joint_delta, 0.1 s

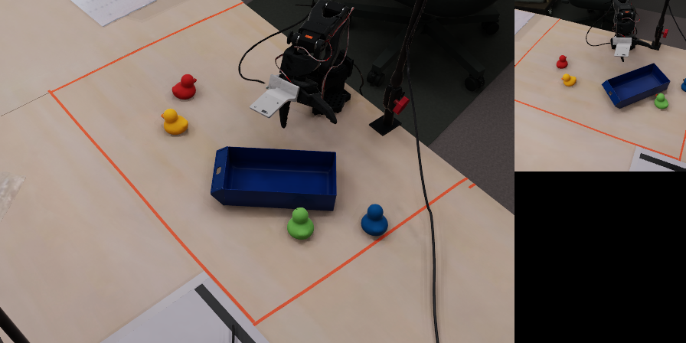R joints -22 -76 71 70 73, 119 53 55, 41 16 -90, 8 -99 -14, 104. Camera 748 644 933, -44 -48 -76, -74 68 0

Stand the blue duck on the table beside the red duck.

R321759347398529483
